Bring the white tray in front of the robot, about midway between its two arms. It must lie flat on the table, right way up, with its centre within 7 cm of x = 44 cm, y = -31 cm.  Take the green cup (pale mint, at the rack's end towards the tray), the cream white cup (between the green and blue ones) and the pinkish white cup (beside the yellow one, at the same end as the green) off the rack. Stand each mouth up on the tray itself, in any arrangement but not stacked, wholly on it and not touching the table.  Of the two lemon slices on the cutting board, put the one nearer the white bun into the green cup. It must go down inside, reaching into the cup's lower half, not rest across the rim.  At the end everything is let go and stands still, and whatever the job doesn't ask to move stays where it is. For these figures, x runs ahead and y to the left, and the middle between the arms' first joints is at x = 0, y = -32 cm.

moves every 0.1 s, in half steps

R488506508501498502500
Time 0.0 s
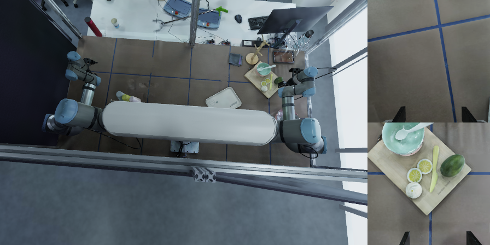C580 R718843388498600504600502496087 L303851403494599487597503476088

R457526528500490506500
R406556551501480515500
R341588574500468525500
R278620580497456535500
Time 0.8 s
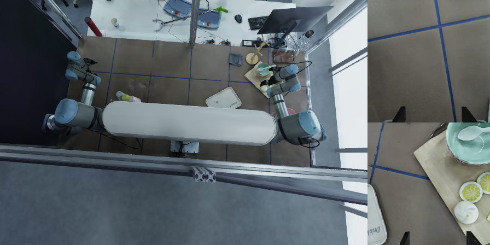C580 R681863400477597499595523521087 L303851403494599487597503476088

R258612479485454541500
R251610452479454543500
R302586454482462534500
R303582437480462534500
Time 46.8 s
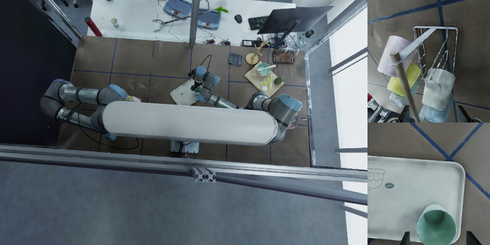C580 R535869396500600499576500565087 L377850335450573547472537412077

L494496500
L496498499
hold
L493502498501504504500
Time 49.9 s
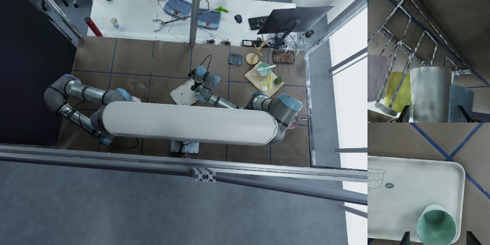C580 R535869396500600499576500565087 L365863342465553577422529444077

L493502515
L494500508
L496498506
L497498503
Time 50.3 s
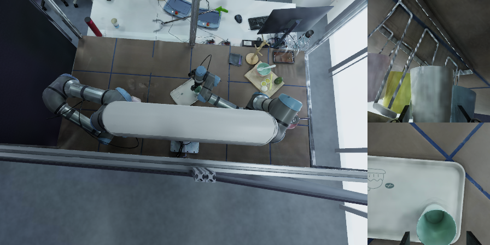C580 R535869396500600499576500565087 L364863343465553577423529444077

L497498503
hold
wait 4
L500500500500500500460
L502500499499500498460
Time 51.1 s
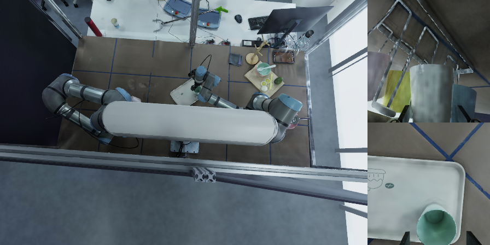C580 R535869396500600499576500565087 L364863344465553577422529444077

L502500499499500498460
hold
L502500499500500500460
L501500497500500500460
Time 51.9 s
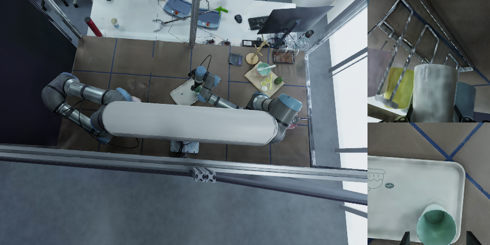C580 R535869396500600499576500565087 L364860343465553577422530444061

L477382493
L470356491
L467334490
L465320491
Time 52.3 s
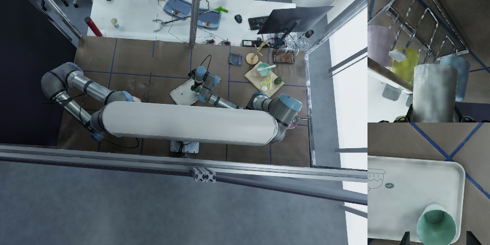C580 R535869396500600499576500565087 L359844342465554577422529444061

L475358496
L488400502
L500442506
L504470505
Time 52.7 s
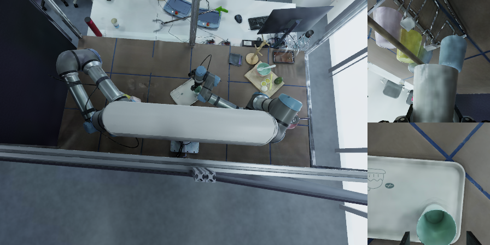C580 R535869396500600499576500565087 L357830341465553577422529444061

L503486501
L501494502
hold
hold
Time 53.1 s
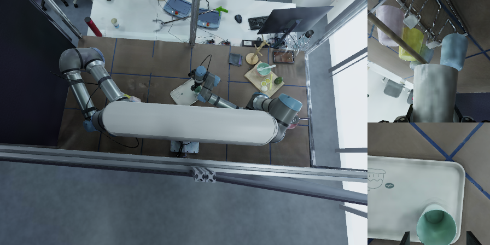C580 R535869396500600499576500565087 L357829342465553577422529444061

hold
hold
hold
L496504493498494501490
L483512474497482499490
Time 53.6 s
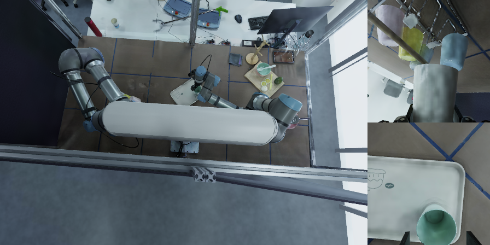C580 R535869396500600499576500565087 L357829342465553577422529444061

L469524447496464499490
L462542414492444496490
L472560383487426492490
L503580360482412483490
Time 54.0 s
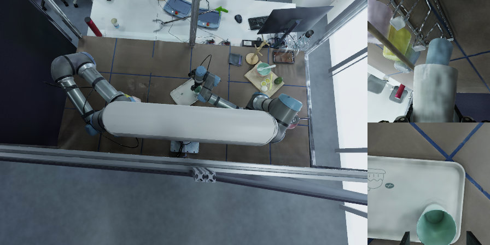C580 R535869396500600499576500565087 L353832335453555569433528432061

L549596352478404474490
L605606362475404464490
L658604387474410454490
L697594422475420447490
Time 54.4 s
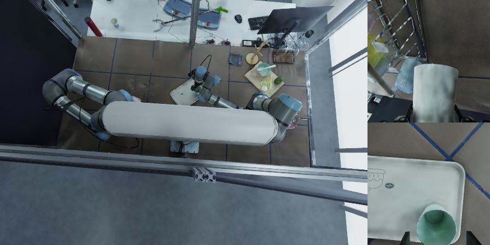C580 R535869396500600499576500565087 L362845315437568537473526407061

L715576460479434444490
L704556489484448448490
L663536505490464459490
L611520510495476472490
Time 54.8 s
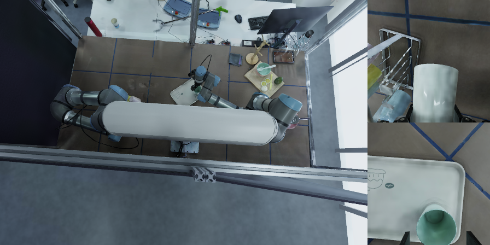C580 R535869396500600499576500565087 L385853312447583518501522402061

L566510507497486484490
L533504503499494492490
L515502501
L506500500
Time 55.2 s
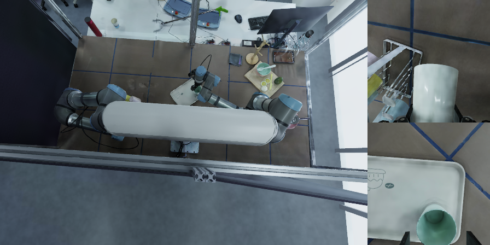C580 R535869396500600499576500565087 L391854313450585515506521402061

hold
hold
L513502502499498496490
L548504511498492488490
L604504532497486473490
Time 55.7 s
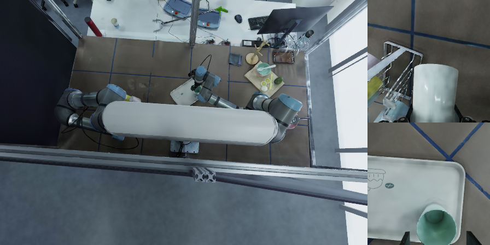C580 R535869396500600499576500565087 L394854314452587514508520402061

L669496562498478456490
L735474605500476439490
L699472594501480449490
L738438634506484437490
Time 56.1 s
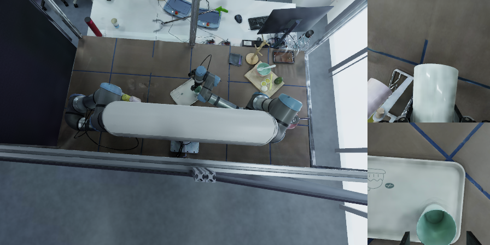C580 R535869396500600499576500565087 L416853323469595510521517404061

L676446607505490454490
L716404650511492441490
L664418619510496454490
L699368662518498443490
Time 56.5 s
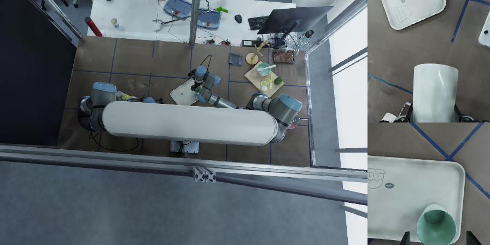C580 R535869396500600499576500565087 L440844338491599513528515405061

L649390626515500457490
L676338662524504445490
L631368624520504459490
L646322649525508451490
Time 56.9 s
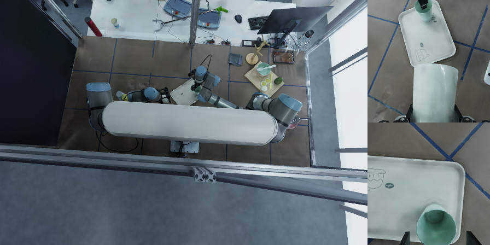C580 R535869396500600499576500565087 L460828355511597521531516406061

L608360611521508463490
L612328624527510461490
L604322617527512463490
L585340600525510468490
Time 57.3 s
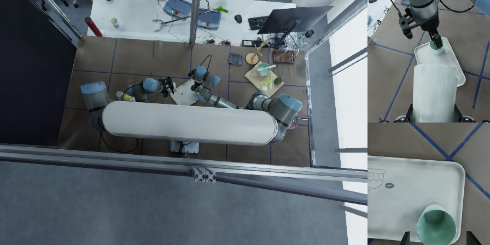C580 R535869396500600499576500565087 L472811368526592528531520407061

L560380570520508478490
L536424543513506487490
L518460521506502494490
L508482510
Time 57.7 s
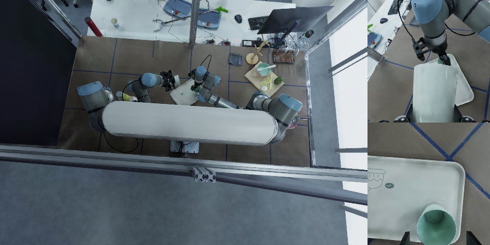C580 R535869396500600499576500565087 L480797377535587535530525408061

L503492503
hold
hold
hold
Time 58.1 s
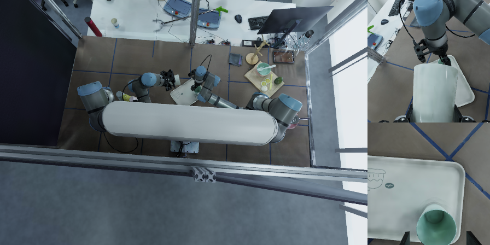C580 R535869396500600499576500565087 L480796377535587535530525408061

hold
R498498501
R491496505501500504500
R480492511503498509500
R466486518506496517500
R452478525508496523500
R439470532510494530500
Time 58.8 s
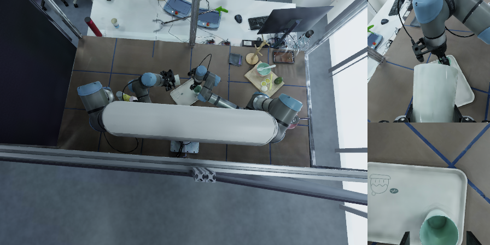C580 R531867398494600501575503566087 L480796377535587535530525408061

R428462535512492536500
R416452539514490542500
R409440542516488547500
R404426541518486551500
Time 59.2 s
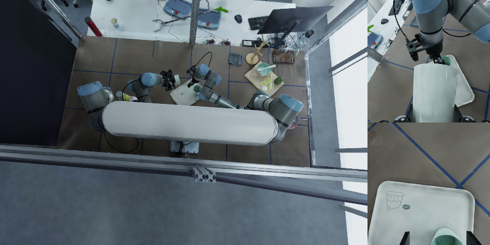C580 R521861403478597507571512569087 L480796377535587535530525408061

R402414540519484555500
R402400536520482559500
R406388528523480560500
R412376520523476562500
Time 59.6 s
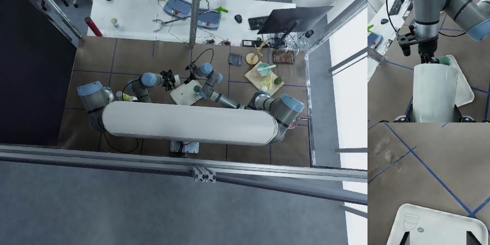C580 R509850407454588512562521576087 L480796377535587535530525408061

R419366511524474564500
R430358501524472564500
R444354490525470566500
R457352481526468563500
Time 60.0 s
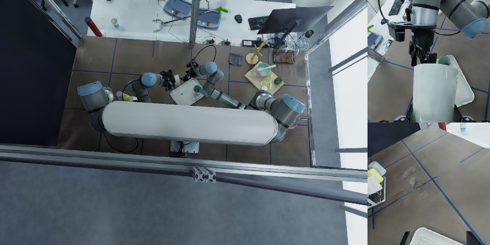C580 R500833408431571514546528584087 L480796377535587535530525408061

R473352469526464563500
R488354460527464560500
R502360451528462558500
R516368442528462556500
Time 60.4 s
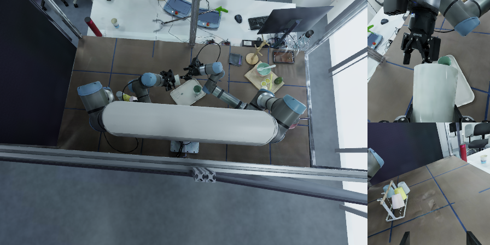C580 R497815404414550509525527593087 L480796377535587535530525408061

R527378436528462552500
R538388432527462548500
R546400431528464545500
R553414431527464541500
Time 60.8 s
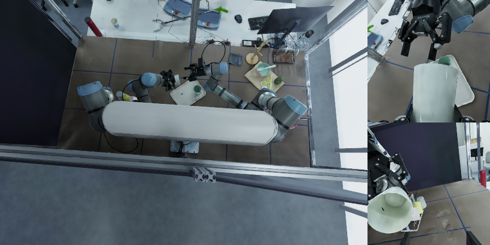C580 R501801396405530499505519598087 L480796377535587535530525408061

R556426434526466538500
R557438438524470534500
R556450443522472528500
R552458448519476525500
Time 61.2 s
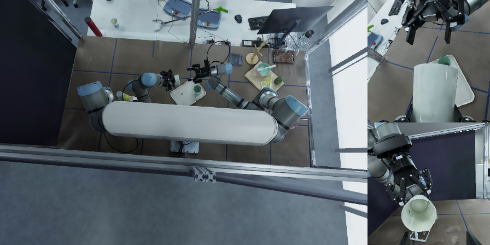C580 R506793389402518490492510599087 L480796377535587535530525408061

R546470457517480519500
R539478465514484516500
R528486476510488511500
R518492485506492506500
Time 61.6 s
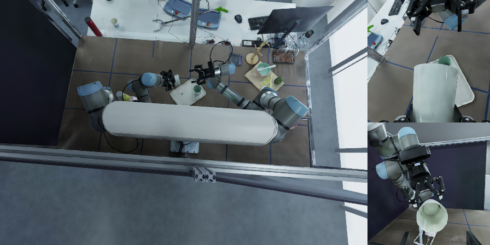C580 R512790384402510483483501598087 L480796377535587535530525408061

R510496492503496503500
R505498496
hold
hold
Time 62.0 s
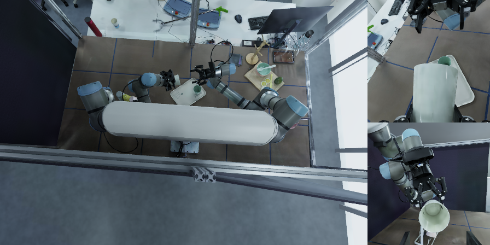C580 R513789383402509481481500598087 L480796377535587535530525408061

hold
R451506492
R358516475
R310520464
R330518465
R376512473
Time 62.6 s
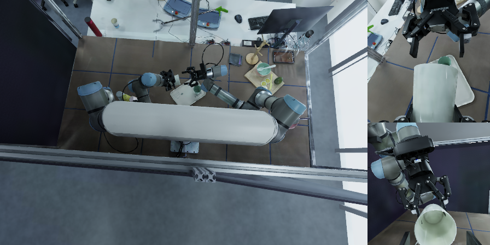C580 R498791381402509481481500598087 L480796377535587535530525408061

R428508482
R463504490
R482502496
R489502498
